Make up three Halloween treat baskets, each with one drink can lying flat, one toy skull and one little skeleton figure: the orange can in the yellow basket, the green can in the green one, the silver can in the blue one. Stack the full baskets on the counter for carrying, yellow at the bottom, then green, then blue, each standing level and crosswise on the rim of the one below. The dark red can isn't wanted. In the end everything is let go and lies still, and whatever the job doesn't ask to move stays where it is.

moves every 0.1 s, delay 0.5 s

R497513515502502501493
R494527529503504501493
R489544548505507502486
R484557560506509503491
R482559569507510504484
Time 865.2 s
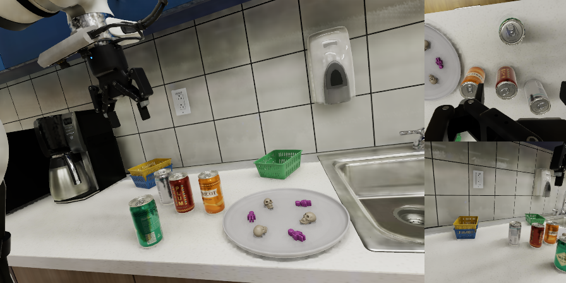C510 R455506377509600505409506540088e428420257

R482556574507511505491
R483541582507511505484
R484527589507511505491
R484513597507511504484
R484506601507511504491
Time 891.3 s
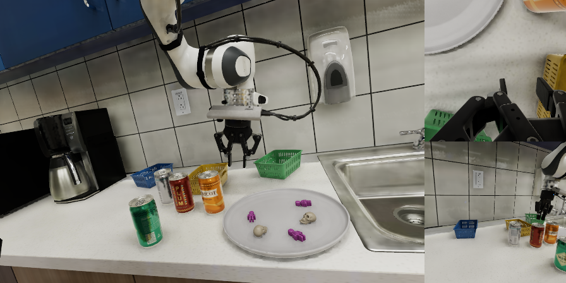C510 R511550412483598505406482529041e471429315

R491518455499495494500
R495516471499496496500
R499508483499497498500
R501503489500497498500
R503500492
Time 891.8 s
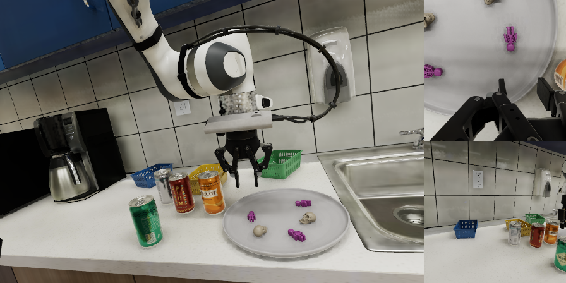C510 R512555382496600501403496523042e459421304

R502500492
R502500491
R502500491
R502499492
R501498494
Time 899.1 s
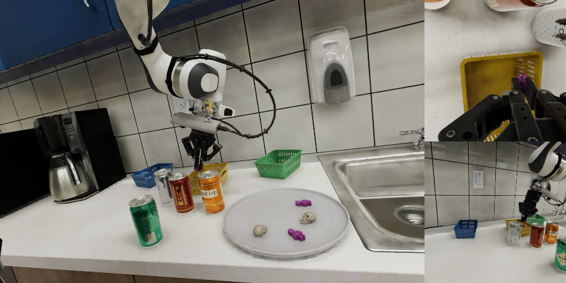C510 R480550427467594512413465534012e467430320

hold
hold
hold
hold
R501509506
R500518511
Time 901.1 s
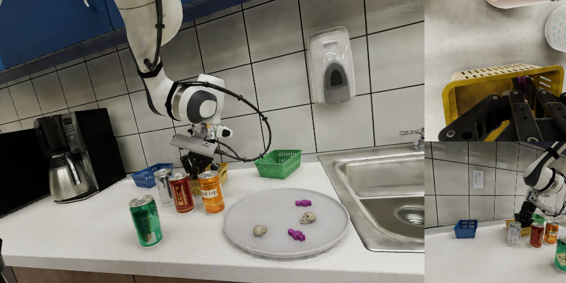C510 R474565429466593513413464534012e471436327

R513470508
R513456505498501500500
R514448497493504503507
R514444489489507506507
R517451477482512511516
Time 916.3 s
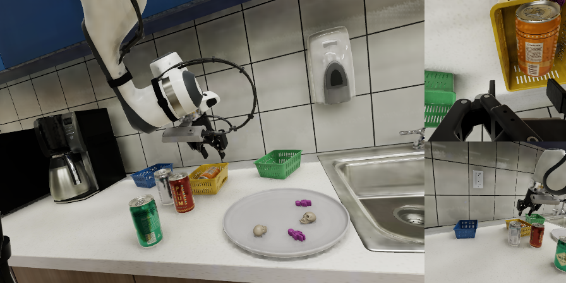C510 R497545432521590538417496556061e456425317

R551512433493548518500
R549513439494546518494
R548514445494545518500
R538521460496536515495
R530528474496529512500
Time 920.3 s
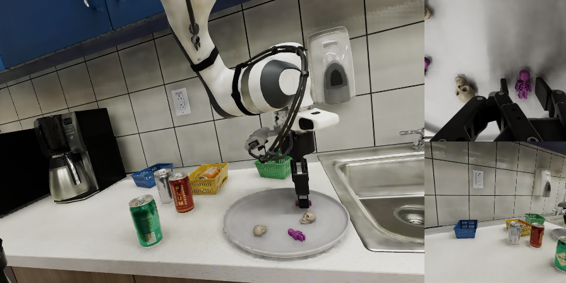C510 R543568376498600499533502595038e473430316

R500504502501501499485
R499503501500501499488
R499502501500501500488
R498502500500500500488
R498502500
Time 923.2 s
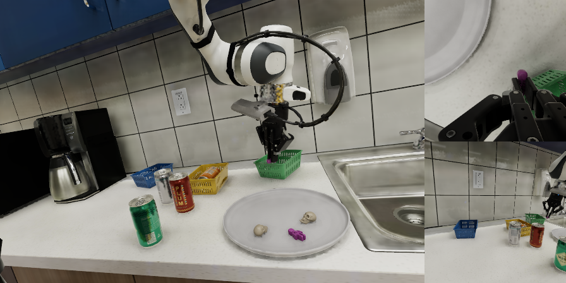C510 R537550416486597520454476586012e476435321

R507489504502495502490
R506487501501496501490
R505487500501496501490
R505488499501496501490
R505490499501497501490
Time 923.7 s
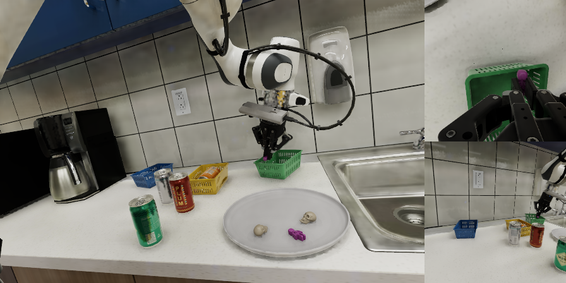C510 R537553431477595522433468567012e485445328

R503494499
R501498499
hold
R498502501
R498501501
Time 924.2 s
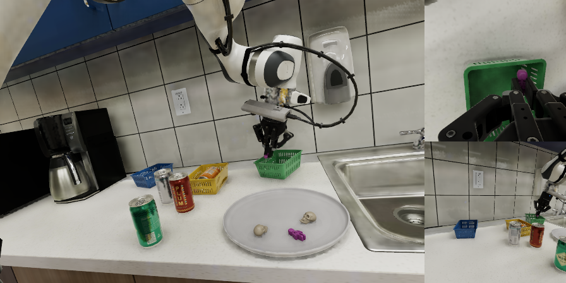C510 R538551432475594523431467564012e486447328

hold
hold
hold
hold
R502508506500501500490
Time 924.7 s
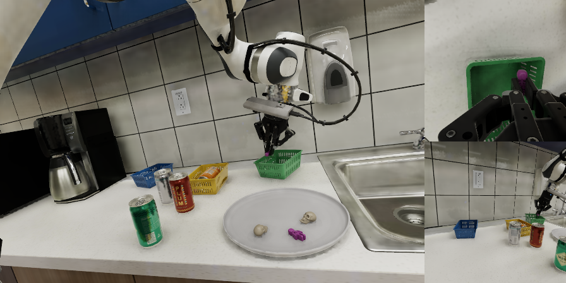C510 R539550432474594523430466563012e486447328

R504517512500502500490
R504528518500503500490
R504536523500504499490
R502538523500504499490
R500537520500504499490
R499530515499504498490
R500523511499503498490
R501513508499503498490
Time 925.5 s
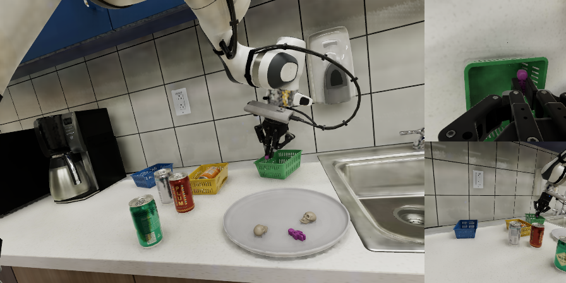C510 R539554434473594523430465563012e487450329

R503507506500503498490
R505503505500503497490
R505502504499503497490
R504502503499503498514
R503502503499503498509
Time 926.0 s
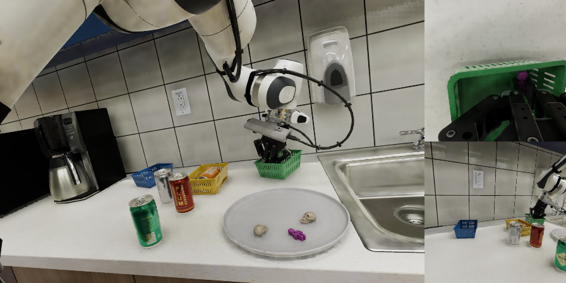C510 R537566438472593523431464563012e490457334

R507491502499503498509
R511479501499503498500
R513463498499503498500
R514451493498503498500
R510449477495507498500
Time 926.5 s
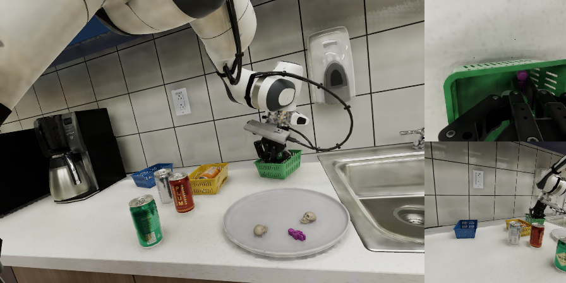C510 R537567439473593524431464563017e490458334

R506452462493511498500
R500469437490517497506
R493484416488522497506
R488496399487525496508
R486502391487527495500
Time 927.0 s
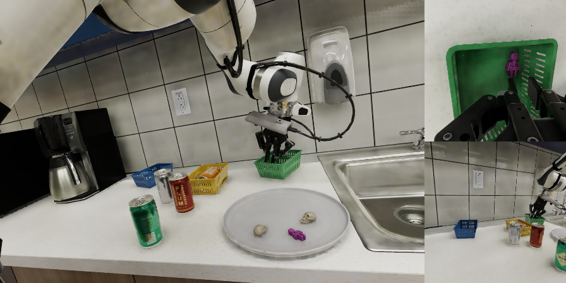C510 R541558441475593526433464565021e489455333

R483503387487528494507
R482502386486529494500
R481501387486529493507
R481500390487528493500
R480502397488527493506
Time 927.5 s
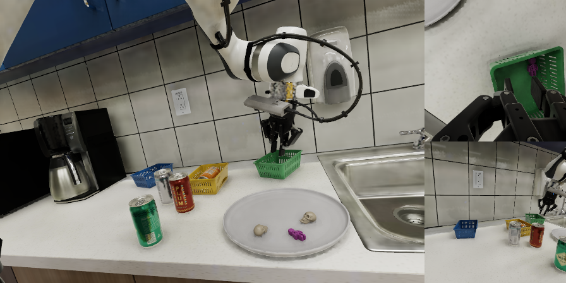C510 R544550423482596521448473581030e482442325

R481504402489525493500
R482509421491521494505
R484514438493516494500
R486515461496510496500
R489514477498505496500
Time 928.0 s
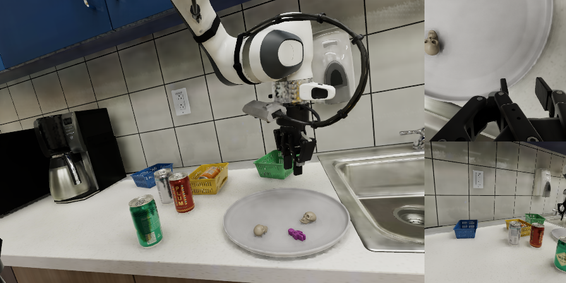C510 R543553386492599509480489597038e471427312

R492508488499502497500
R494503492499501497500
R496500493
R497499493
R497499493
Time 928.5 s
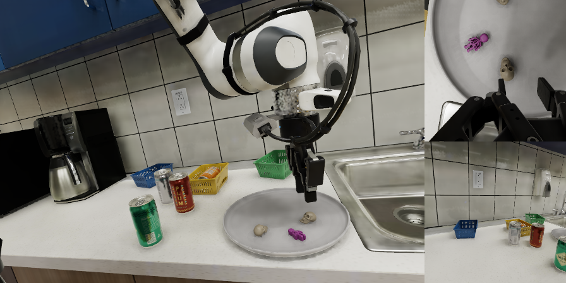C510 R540558362497600501502499600043e465422304

R497499493
R496498494
R496497495
R497497497
R499497498
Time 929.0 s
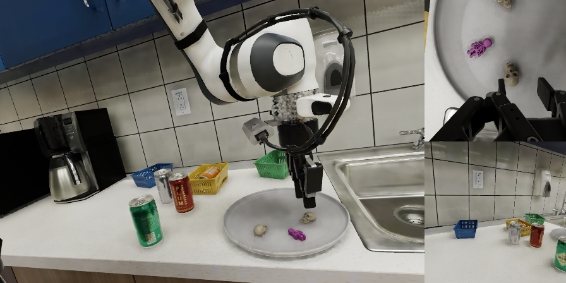C510 R539560361498600501503499600043e465422304

hold
hold
hold
hold
hold
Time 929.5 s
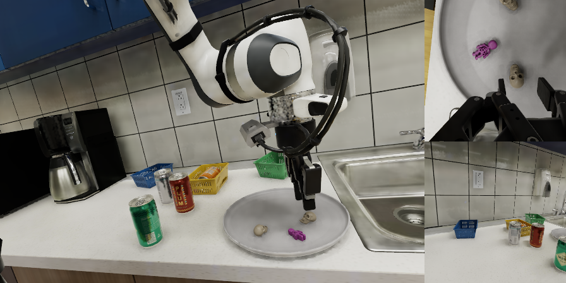C510 R538560359500600500503500600043e464422303

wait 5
R502508501500494500500
R502515501500488500500
R503521501500485500500
R503526501500484501500
R503525501500488501495
R503522502500492501495
R503515503501495500500
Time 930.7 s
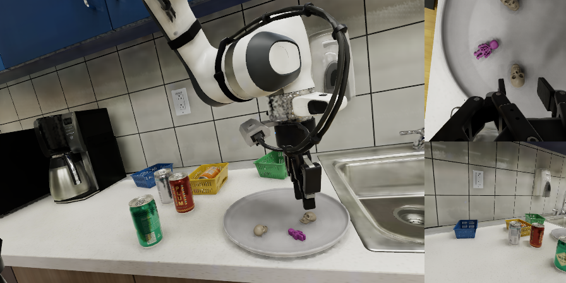C510 R538559359500600500502500600043e464421303

R503509504501497500500
R503504504
R503502504
R503501504501498501462
R502501504501498501462
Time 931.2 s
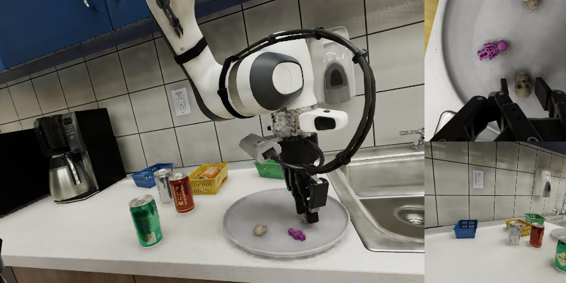C510 R538567358500600499489501599038e467424306

R502501504501498501466
R502501503501499501475
R502502502501500501481
R501502501501500501481
R500502500501501501481
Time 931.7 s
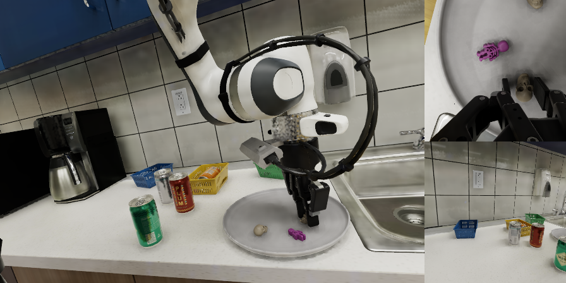C510 R538569359500600499487501599030e468424307

R499501500
R499502500
R498502500
R498502500
R498501500
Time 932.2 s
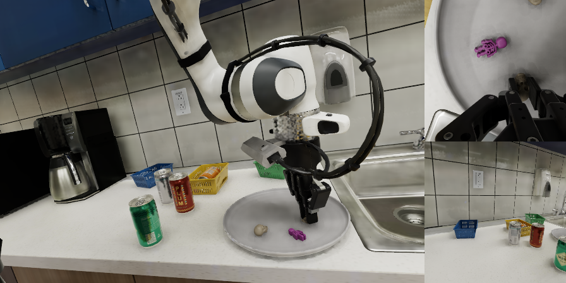C510 R539568359500600500486500599019e469425307

R498501500
R498501500
R498501500
R498501500
R498501500
R499486502
R499471504500499500490
R500459517502496500490
R502448529504493500490
R503450548507489499490
R504457563509485499490
R504468574510482500490
R506477580511481500490
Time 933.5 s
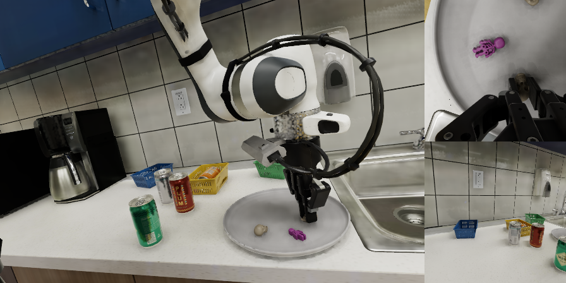C510 R539567360499600500486500599019e469425307

R510483583511480500490
R513487585511480500490
R515488586511480500490
R516487588511480500490
R517487587511480500490
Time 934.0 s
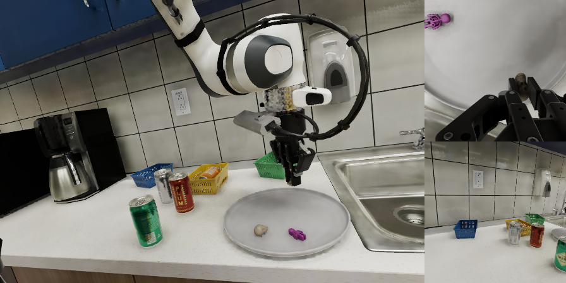C510 R539554381499599511470489595019e467424308

R517486586511480500490
R517490574510483500490
R517493564509486500490
R515496544506490500490
R513497529504493500490
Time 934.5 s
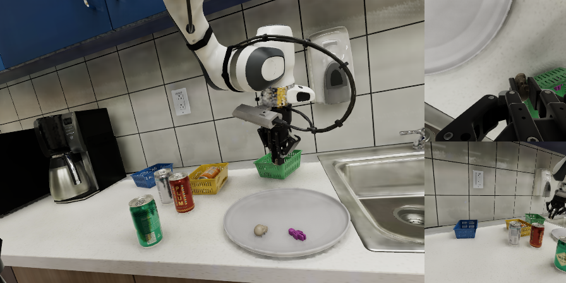C510 R540551413494597526448475582019e474432318

R511494515502495500490
R509491507501497500490
R507488503
R505486501
R504486501
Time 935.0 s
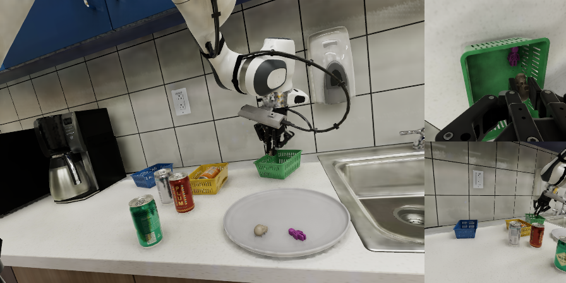C510 R542552437489593535435467568019e483444328

R503487500
R503489499
R502492498
R501495497
R499497497
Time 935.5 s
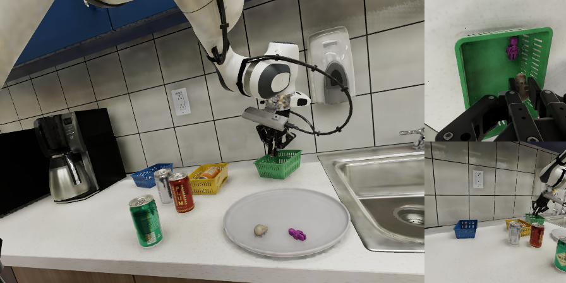C510 R544553440487592536433465566019e485447329

R499498497
R499499497
R499500497
R499501497
R499501497
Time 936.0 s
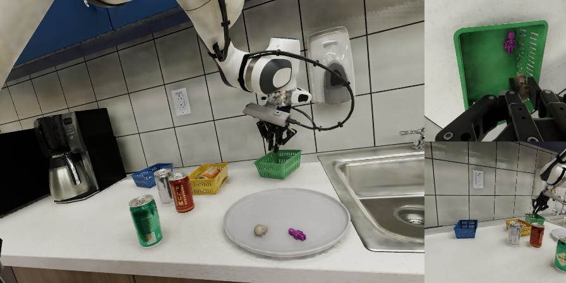C510 R545550441487592536433465565019e485447329

R499501497
R499501497
R500501498
hold
hold
hold
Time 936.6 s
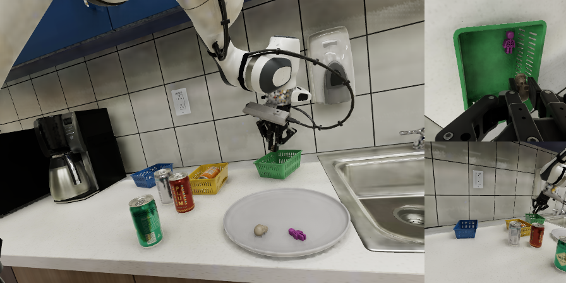C510 R545550441487592536433465565019e485447329

hold
hold
R505508507
R509516514
R514526522
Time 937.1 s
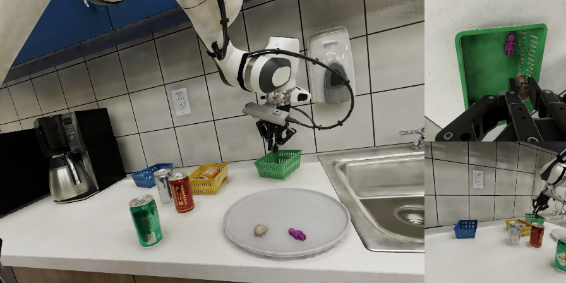C510 R544550440487593535432465565019e485446329

R518535531
R519540535
R518542536
R515537532
R512530528
R510521522
R508514518
R507509514
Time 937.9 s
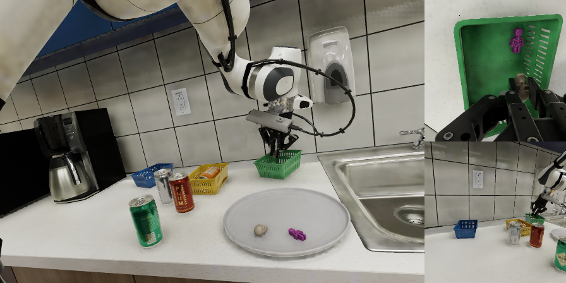C510 R547557444487593535431466564019e487453332

R507506512
R506506510500502500514
R505506509500502500507
R503494503500502500507
R501480497
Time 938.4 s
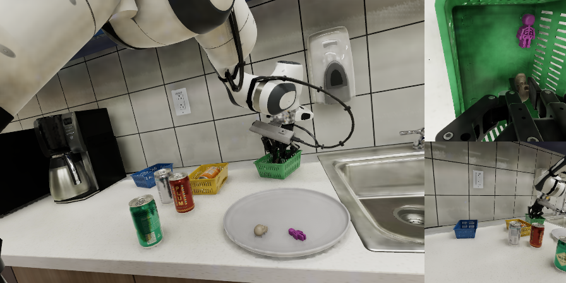C510 R548565449487593535431466564019e490462337

R498461488
R494447479
R484444462497501500500
R476448446495501500500
R466465425492502499500
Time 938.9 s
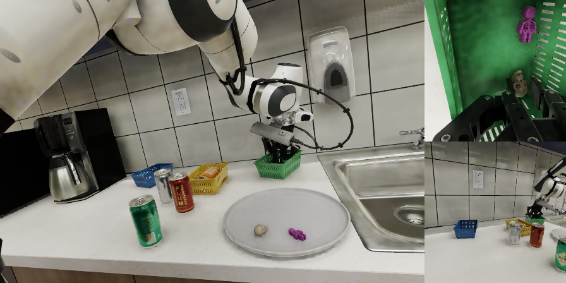C510 R549566451487593536432466565026e490463338

R459481409490503499500
R455493398489504498507
R454498393489504497507
R453499391489504496507
R452498392490504496500
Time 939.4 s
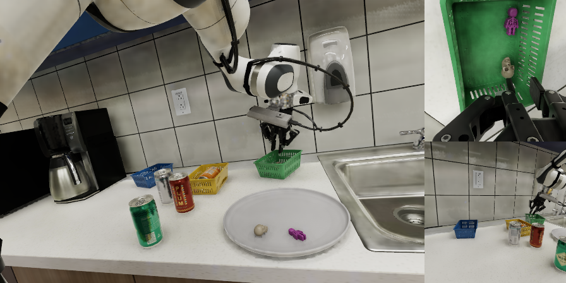C510 R549552446489593535433468566026e486453333

R452497393490504495505
R453497395491504495500
R453497397491504495505
R453498398491504495500
R454500404492504495500
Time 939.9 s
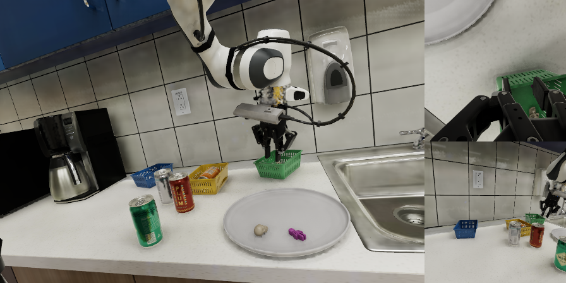C510 R537551416491597521435478573034e475434320

R456502409493504495500
R463507426495503495500
R470512440497502496500
R479514461499501496500
R487514476501501497500
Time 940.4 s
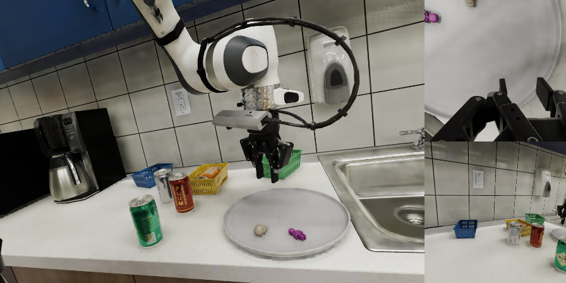C510 R524553381495600506438492578041e461422305

R493509486
R496504490
R498501492
R499500493
R498500493
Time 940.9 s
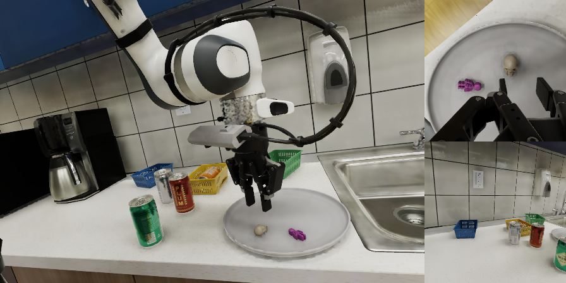C510 R514558359498600499440500580041e452417295

R498500493
R498499493
R497498495
R498497498
R498497500
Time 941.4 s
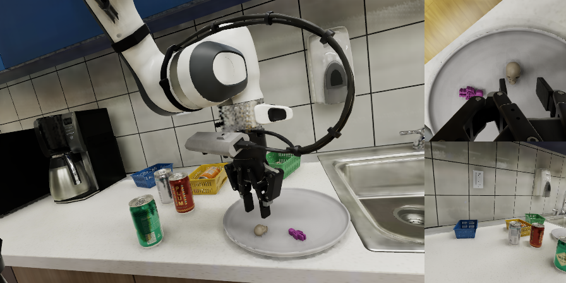C510 R513559358498600499441500581041e452417295

R499498501
hold
hold
hold
hold
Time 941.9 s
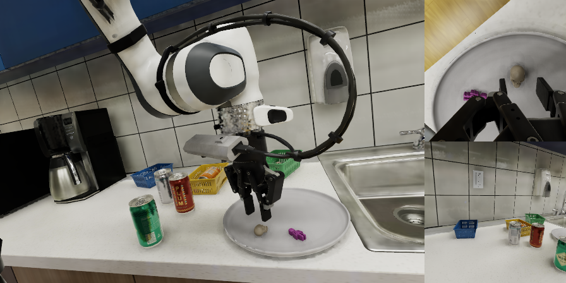C510 R513560356500600500441500581041e451417294

R501508500
R501515500499502500500
R501522501
R501527501499503501500
R501527502499504501500
R502524503500504501500
R502519504500503500500
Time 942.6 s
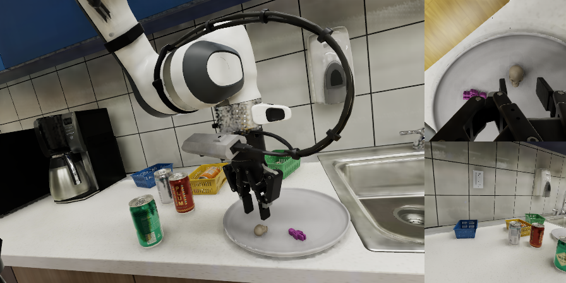C510 R512559356500600500441500581041e450417293

R502514504
R502509504
R501506503
R501504503499502500460
R501504503499502500460
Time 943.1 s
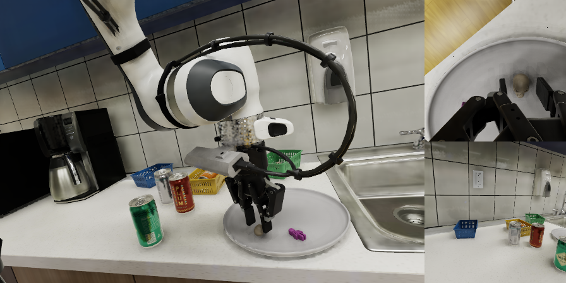C510 R512566356500600500442500581041e454418297

R501504503500503500463
R501504503500502501473
R502503503500501501481
R501503503500501501481
R501503503500501501481
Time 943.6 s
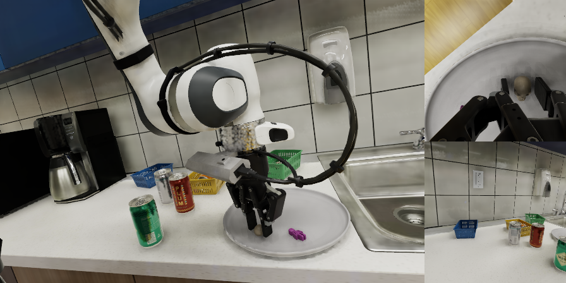C510 R512568356500600500442500581032e456418298

R500503502
R500503501
R499503501
R499503500
R498503500
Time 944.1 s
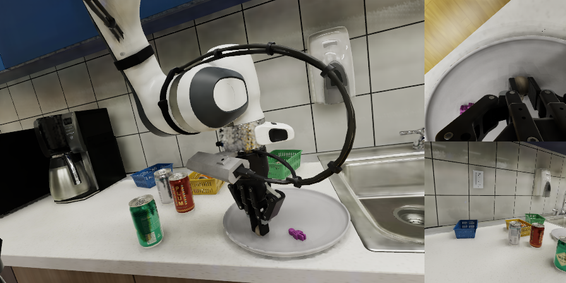C510 R513568356500600500443500582019e456419299

R498503500
R498503500
R498503500
R498503499
R498503499
R497487502
R496472504
R490459518500499502490
R485448531502498502490
R475450551503497503490
R467457564504496503490
R462466574504496504490
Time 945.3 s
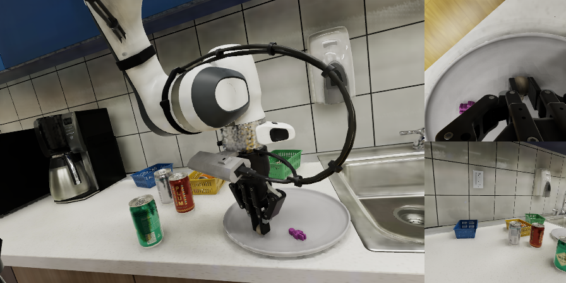C510 R513568357500600500443500582019e456419299

R461474578504496505490
R461480579504496505490
R462485580504495506490
R458490578504495506490
R455492577503495506490
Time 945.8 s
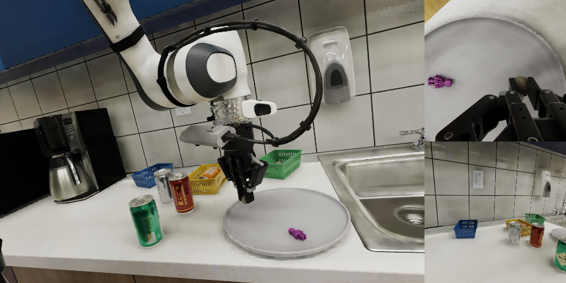C510 R509557370498600502441498581019e452418297

R451494576503495506490
R448494575503495506490
R447493575503496506490
R447493574503496506490
R446493573503495506490
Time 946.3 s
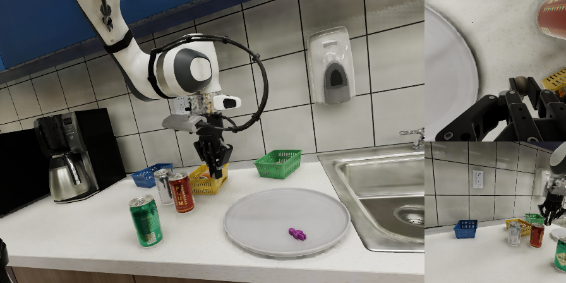C510 R492550403493599509436489576019e453420307

R446493573503495505490
R444492570503495505490
R441492568503495505490
R438491565503494504490
R436490562503494504490
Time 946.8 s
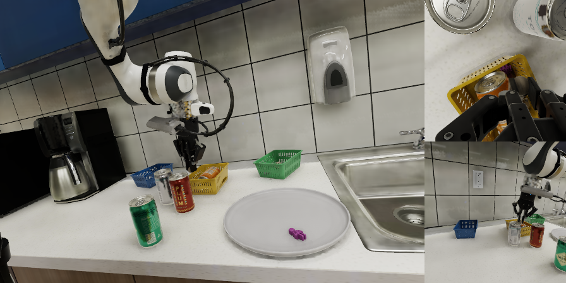C510 R472550430487598513432481571019e456427321

R435489560503494503490
R435490559503494502490
R444493552503495501490
R452496546503495501490
R470499533502496500490
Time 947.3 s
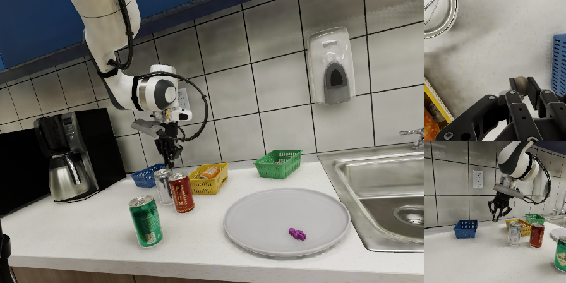C510 R448550455479596518430472565019e455437336

R484499523501497499490
R495496513
R500491507
R501488503499498497490
R500486501499498497490
